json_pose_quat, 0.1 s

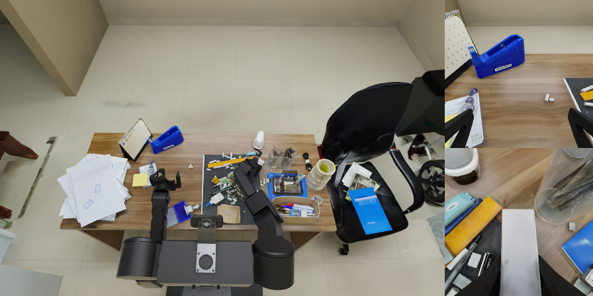R 562 -237 30, 47 -45 -76, -62 -78 7, 36. L 450 232 165, 94 -1 -33, -1 -100 0, 99. Camera -108 -45 1263, 54 0 -84, 1 -100 0
{"right": {"position": [0.562, -0.237, 0.030], "rotation": [0.145, 0.890, -0.298, 0.312], "gripper": 0.036}, "left": {"position": [0.450, 0.232, 0.165], "rotation": [0.003, 0.816, -0.001, 0.577], "gripper": 0.099}}

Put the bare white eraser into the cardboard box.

{"right": {"position": [0.559, -0.221, 0.061], "rotation": [0.136, 0.885, -0.295, 0.333], "gripper": 0.021}}
